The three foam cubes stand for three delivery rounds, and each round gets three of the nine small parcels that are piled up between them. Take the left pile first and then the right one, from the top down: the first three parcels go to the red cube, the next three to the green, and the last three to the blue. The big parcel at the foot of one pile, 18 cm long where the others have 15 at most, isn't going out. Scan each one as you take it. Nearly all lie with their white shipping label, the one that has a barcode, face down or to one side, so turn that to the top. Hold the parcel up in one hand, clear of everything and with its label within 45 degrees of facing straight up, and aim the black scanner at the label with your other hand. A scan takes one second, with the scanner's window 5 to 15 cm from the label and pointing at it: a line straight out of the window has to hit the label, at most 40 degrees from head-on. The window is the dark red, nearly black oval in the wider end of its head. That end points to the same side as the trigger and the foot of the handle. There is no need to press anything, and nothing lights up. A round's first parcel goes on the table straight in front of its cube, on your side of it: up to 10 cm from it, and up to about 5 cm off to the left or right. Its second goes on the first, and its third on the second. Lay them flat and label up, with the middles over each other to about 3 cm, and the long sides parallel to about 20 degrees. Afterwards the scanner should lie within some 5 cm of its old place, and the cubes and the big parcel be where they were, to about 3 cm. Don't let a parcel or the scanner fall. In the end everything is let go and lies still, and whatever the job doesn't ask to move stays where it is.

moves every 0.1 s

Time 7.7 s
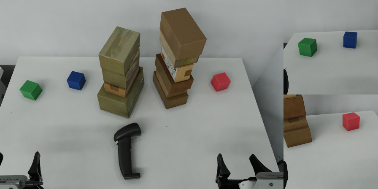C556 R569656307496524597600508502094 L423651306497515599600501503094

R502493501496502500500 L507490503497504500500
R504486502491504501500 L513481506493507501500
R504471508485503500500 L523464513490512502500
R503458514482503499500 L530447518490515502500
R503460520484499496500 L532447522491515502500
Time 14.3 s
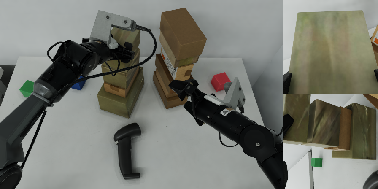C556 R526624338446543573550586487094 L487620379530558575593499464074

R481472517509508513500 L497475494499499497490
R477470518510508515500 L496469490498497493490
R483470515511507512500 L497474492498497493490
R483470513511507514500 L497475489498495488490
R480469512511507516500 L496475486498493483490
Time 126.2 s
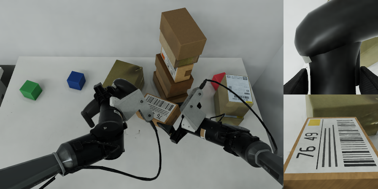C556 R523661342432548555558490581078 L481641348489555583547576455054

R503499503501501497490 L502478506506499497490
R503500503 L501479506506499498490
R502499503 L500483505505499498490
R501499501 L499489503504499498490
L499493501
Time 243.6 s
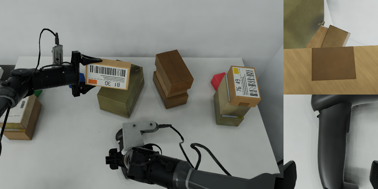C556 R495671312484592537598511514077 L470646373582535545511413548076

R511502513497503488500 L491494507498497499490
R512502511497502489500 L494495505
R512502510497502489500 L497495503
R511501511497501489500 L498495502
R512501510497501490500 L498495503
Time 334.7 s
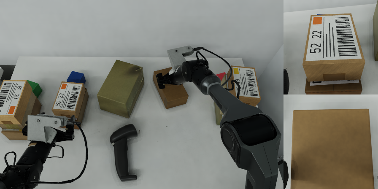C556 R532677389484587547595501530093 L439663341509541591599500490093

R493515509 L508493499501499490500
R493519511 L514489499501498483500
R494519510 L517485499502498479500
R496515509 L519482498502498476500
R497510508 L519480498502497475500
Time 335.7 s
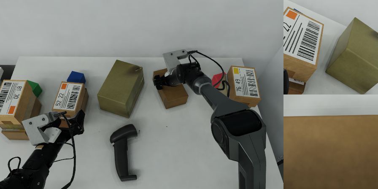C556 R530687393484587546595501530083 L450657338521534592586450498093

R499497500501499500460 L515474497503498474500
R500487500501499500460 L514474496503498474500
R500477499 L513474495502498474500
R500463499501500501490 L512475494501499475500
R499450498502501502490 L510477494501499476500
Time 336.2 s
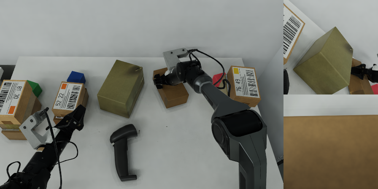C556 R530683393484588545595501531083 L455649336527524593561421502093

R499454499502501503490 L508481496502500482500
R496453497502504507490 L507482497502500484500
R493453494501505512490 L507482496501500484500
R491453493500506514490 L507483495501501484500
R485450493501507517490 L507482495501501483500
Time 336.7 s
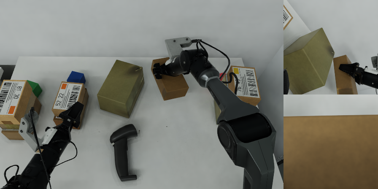C556 R527669392479586547596508528083 L457645335530518594544410504093

R482450492501507518490 L507481495501501483500
R482454492501506518490 L506483495501501484500
R475458491501506518490 L505483495501500484500
R468460490501506518490 L505483495501500483500
R465462490501506518490 L505483495501500484500
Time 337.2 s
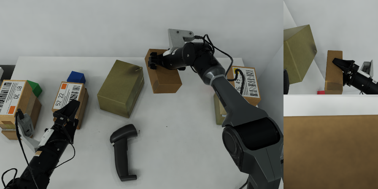C556 R519655390466580550594529518083 L458640333531511594520402505093

R460465490502506518490 L504484495501501484500
R457467490502506519490 L504484495501501484500
R458468491502506518490 L505484495501501484500
R458471488501506518490 L504485495501501484500
R458473487501506518490 L503485496501501483500
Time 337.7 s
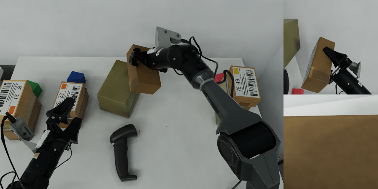C556 R502648385455573552588545512083 L459635332531504595497400506093

R459473487501506518490 L503485496501501484500
R460471485501505519490 L503486495501501484500
R461469483500505519490 L502486495501501484500
R463468483500505519490 L502486495501501484500
R464466482499505519490 L502487495501502484500
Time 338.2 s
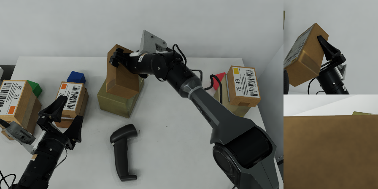C556 R486642378446565553579561506083 L458631331529497596474404505093

R465464480499504520490 L502487495501502484500
R467464480499504519490 L502488495501502485500
R469463479498504520490 L502489495500502486500
R472463479498503519490 L502491496500502488500
R476465481498503517490 L503492497500502490500
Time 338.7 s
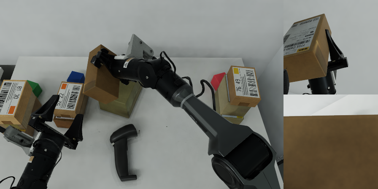C556 R474635369437557552567574500083 L457628330527492596456411505093

R480468485499503515490 L504492497501502492500
R485470488499503514490 L505493497501503496500
R489473491500502512490 L506494498502503498500
R491474493500502511490 L507495498502503500500
R492475494501502510490 L507496498502503501500
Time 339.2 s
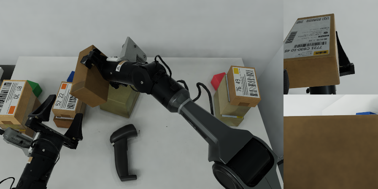C556 R467630363432552551559581496083 L456626329525491596449414505093

R493476495501502509490 L508496498502504501500
R494476495501502509490 L507497499501503501500
R495476496501502509490 L506498499
R495476496501502509490 L503499500
R496478498501502508490 L503499500
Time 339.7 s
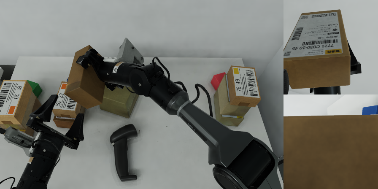C556 R465628361430550550555583494083 L458626329527490596449414505093

R497480499502502507490 L502499500
R499480500502502507490
R499481501503502506490
R500481502503502506490
R500481502502502506490
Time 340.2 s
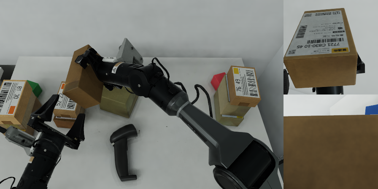C556 R465627361429549551554584494083 L458626329528490595450414506093

R500484501502501505490
R500489501501501503490
R500494501
R500497501
R500498501
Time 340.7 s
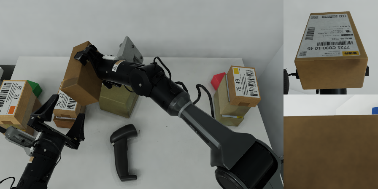C556 R464624361428546552550586493083 L458626329528490595450414506093

hold
hold
hold
hold
hold
L501499504501501500500
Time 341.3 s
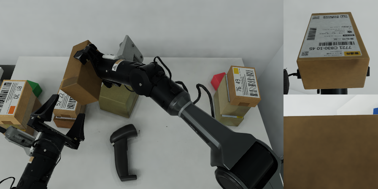C556 R464623361428545552550587494083 L458626329528490595450414506093

L502498507
L503498508502501499500
L505501508
L504501509
L503499509501501499500
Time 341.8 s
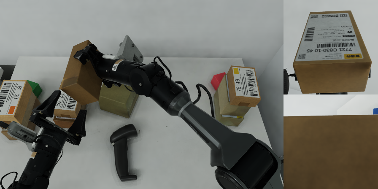C556 R464623361428545552550587494083 L459625332529488595450414505093

L503499509
L503500506
L501501504
L500501502
L500502502
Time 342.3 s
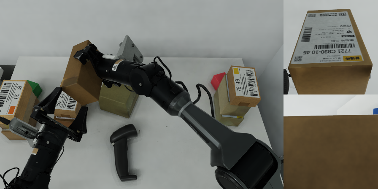C556 R464623361428545552550587494083 L460624333530487594450414504093

L500502502
L500502502
hold
hold
hold
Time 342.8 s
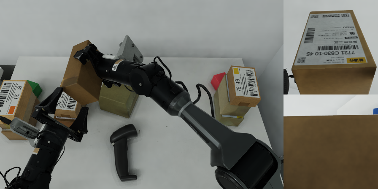C556 R464623361428545552550587494083 L460625334530488595449414505093

hold
hold
L502497509500499499500
L505495517500498499500
L506494521
L506494520
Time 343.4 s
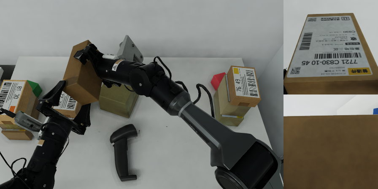C556 R464623361428545552550587494083 L461624339528488595449414505093

L505494516
L504496513
L503498507
L502499506
L503500506
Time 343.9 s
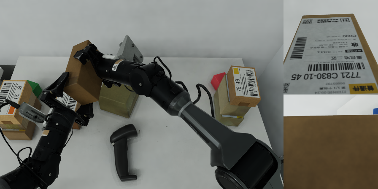C556 R464623361428545552550587494083 L463623344528488595449414504093

L503499507
L503499507
L502498507
L501499504
L501498501
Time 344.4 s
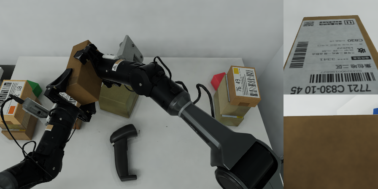C556 R464623361428545552550587494083 L464623347528488595449414504093

L500498499
L499497499
L499497498
L499497498
L499498498
L499497499
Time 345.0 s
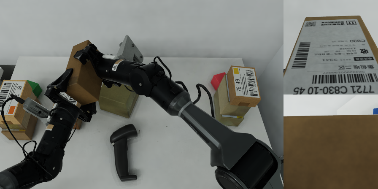C556 R464623361428545552550587494083 L464624348529489595449414505093

L499497499
L499497499
L499498499
hold
hold
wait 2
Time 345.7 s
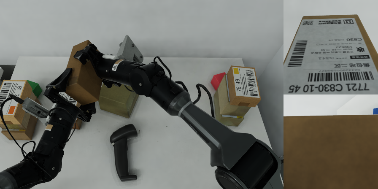C556 R464623361428545552550587494083 L464623347528488595449414505093

L499500500500500500460
L499500500500500500460
L500500500501500500460
L500500500501500500460
L500500500501500500460
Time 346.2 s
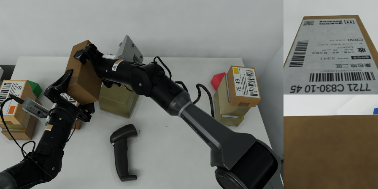C556 R464623361428545552550587494083 L464623347528488595449414505083

R500501500500500500514
R500500500500500500512
R500500500500500500510
hold
hold
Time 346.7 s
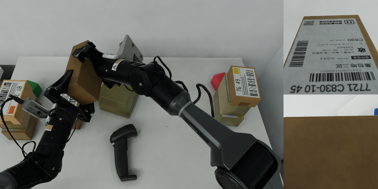C556 R464622361428545552549587494093 L464623347528488595449414505083

hold
R509499495
R519497489499500498500
R528493483
R533490480
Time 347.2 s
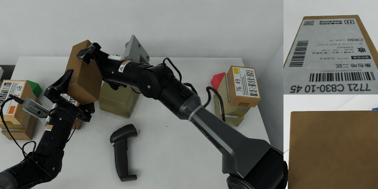C556 R468620358428545553550586495093 L464623347528488595449414504083

R529494482
R528498479497499497500
R529502476496499496500
R526505478496498496500
R521513474497496492500 L498499499501500503490
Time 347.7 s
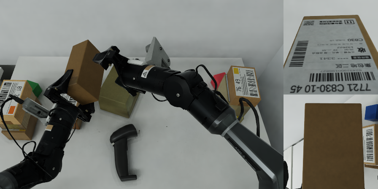C556 R482612347428545552551586497093 L464623347528488595449414504083

R517521469498493487500 L496499499503499507490
R515527467497492485500 L495498499503499508490
R513533465498491482500 L493498498505498512490
R511537464498490480500 L491497498506498514490
R508537469497490482500 L491497497506498514490
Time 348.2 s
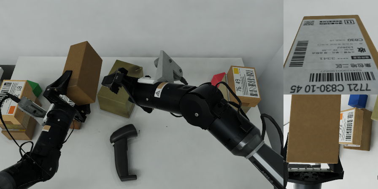C556 R489615332431555546564577505093 L461624348529488595461408500083

R505540469496490482500 L490496497507498514490
R501543468495490481500 L490496497507497515490
R500543470494491481500 L490495497507497515490
R497547470493492481485 L491495496507497515490
R494550470492492481485 L490496496507498515490
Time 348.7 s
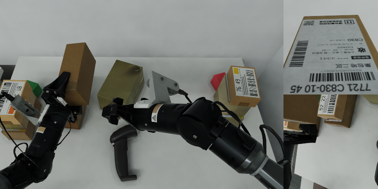C556 R489624319437568537576564514083 L458625347530488595481402493083

R493551471492493480492 L490497496507498515490
R494556476493494477500 L490497496507497516490
R496564482493496474500 L490498495508497517490
R498560490494498476500 L490497496507497514490
R501562496495501475500 L490498496507497515490
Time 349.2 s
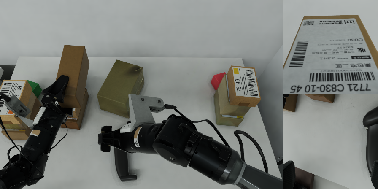C556 R486636309450581530586547519079 L455627346531488594503401486083

R504564501496502473500 L489498495507497517490
R505557502497503476500 L491498496506497514490
R507550504498503477500 L492498496505497512490
R509545505499503479500 L492498497505497510490
R511545507499503478500 L491498497505497510490
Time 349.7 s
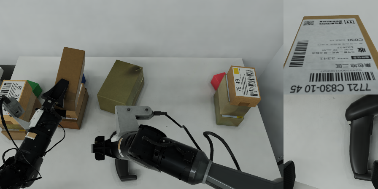C556 R485648309465589530594531517079 L453628344533489594521404481083

R513546507500504477500 L491498497505497511490
R515546506501504476500 L491499496505497513490
R516544506501504477500 L490500496505496513490
R517540506501504478500 L490501496505496512490
R517534505501504480500 L491500497504497509490
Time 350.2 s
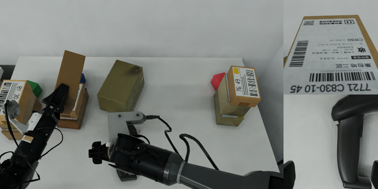C556 R485659311481592533598515515079 L451630343534490594537410477083

R518527504501503483515 L491500497504497510490
R518522503500503486515 L491500497505497512490
R519519503500503487509 L490501496505496513490
R519519503499503487500 L491499497504496509490
R519519503499502487500 L491500498504496509490
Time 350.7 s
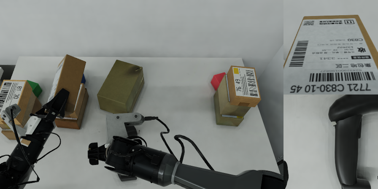C556 R485661311485593534598511514093 L449632341535492593552419473083

R519519502499502487500 L490501498504496509490
R516515502500502489500 L490501498503497509490
R512510501500501492500 L492499499503497506490
R508506500500501495500 L494497500502497502490
R505504499 L494497501501497500490
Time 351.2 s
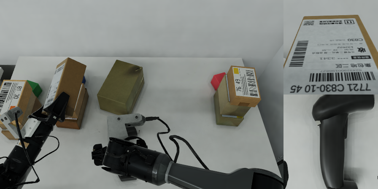C556 R489665312494594535599501513093 L448633340536494593560426471083

R503502499 L493497501501496499490
R502501499 L493497501501496499490
L494498502501497499490
L495498502
L497499501
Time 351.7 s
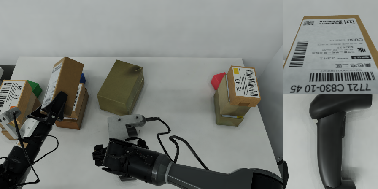C556 R489665312495594535599500513093 L447632340534493594561426472083

hold
hold
hold
hold
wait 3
R499509507500502501500
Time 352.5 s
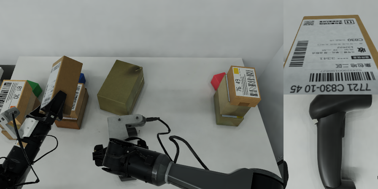C556 R489665312496594535599500512093 L446632340534492594561426472083

R498517514500505501500
R497529519500505501500
R497537521500503501500
R497528516
R498525514
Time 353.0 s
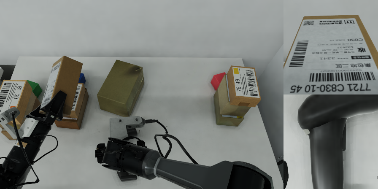C556 R489677317498594534600499508093 L446632340534492594561426472083

R497524514
R497524514
R498523513
R498518511
R498513510500501503500
